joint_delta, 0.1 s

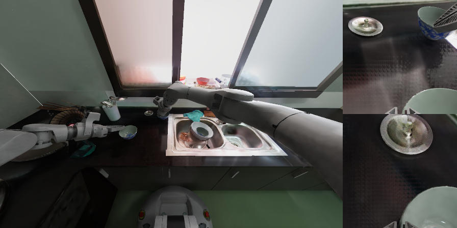R joints 26 -2 -85 -52 63 -52 1, 709 130 77, 47 32 -82, 77 -61 20, 3. L joints 86 60 -36 -111 -58 41 -33, 509 356 139, 66 -48 -57, -46 -87 20, 4. Base. Camera 54 25 615, 78 0 -62, 0 -100 0

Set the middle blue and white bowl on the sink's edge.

R499507497512497505505497 L502500499503503497496496 B500500500
